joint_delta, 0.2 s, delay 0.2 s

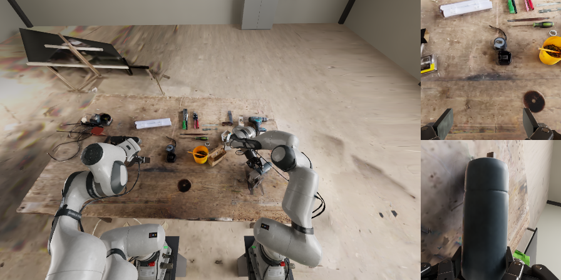R joints 155 -61 -137 -85 -50 70 73, 475 -352 57, -68 -48 -55, -30 -51 81, 58. L joints 7 -64 4 -162 -1 126 12, 349 358 405, 49 1 -87, -3 -100 -3, 89. Camera -117 -15 1149, 63 1 -78, 0 -100 -1

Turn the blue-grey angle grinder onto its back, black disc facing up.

R491465525529475476514460
